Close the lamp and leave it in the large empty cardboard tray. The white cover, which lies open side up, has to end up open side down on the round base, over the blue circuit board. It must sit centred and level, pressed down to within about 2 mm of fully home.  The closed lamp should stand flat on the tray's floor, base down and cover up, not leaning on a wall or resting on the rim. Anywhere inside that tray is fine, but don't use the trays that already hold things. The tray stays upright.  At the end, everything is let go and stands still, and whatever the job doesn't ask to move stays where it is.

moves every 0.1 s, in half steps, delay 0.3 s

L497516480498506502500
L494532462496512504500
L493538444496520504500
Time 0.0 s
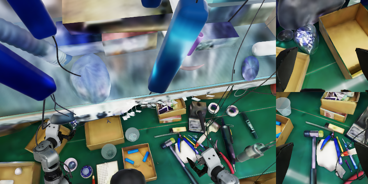C560 R555710297459558570586500550082e574707236 L412717327521561576597496476082e416711262

L493530442500522504500
L495522450502520504500
L495520450504520504500
L493524446502522506500
L491530441500522506500e495508436
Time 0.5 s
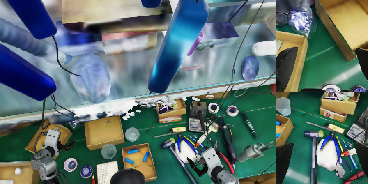C560 R555710297459558570586500550082e574707236 L410728317527567569595495468082e414715253

L491530443502522506500e497504436
L493530444502524504500
L491526447504522504500
L491528447502520506500
L488528451500516506500
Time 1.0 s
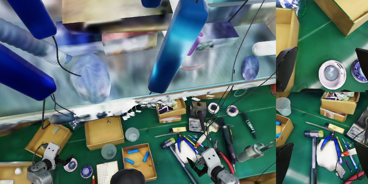C560 R555710297459558570586500550082e574707236 L408737303535571561589496454082e413719240

L486526457498514506500e502488462
L488522463498512506500e500480466
L495510478500508502500
L497504488504506502500
L495508486502506502500
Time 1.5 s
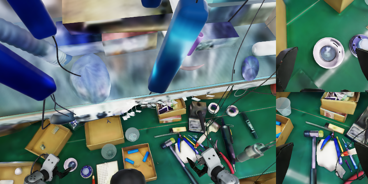C560 R555710297459558570586500550082e574707236 L406745292541573554582497443082e415721231

L495512482e499482482
L493510482498504502500e497476482
L497506486
L497504490502504498500
L497508486
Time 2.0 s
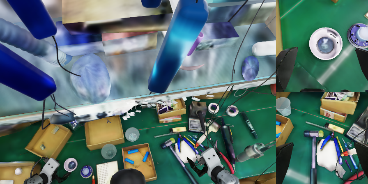C560 R555710297459558570586500550082e574707236 L405748288542574552579499438082e415719228

L495508488498502500500e499482490
L497506490e498480492
hold
hold
hold
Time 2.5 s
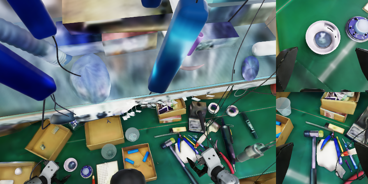C560 R555710297459558570586500550082e574707236 L405750286543575550577499436082e415717226

hold
hold
hold
hold
hold
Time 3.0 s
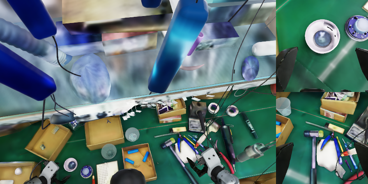C560 R555710297459558570586500550082e574707236 L405750285544575550577498436082e414715225

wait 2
L492506502
L482514503
L488524505
L496528508
L509534510
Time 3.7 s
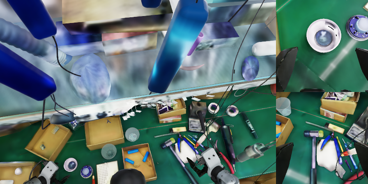C560 R555710297459558570586500550082e574707236 L403750286543574551577499437082e414715226

L513538515e498500508
L517536517e498500508
L519528517
L517522515
L514516509
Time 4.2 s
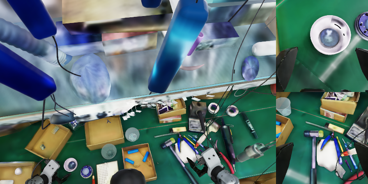C560 R555710297459558570586500550082e574707236 L403755288543575551577499437082e414716228

L514512509
L514510509
L517510511
L517508511
L517508511
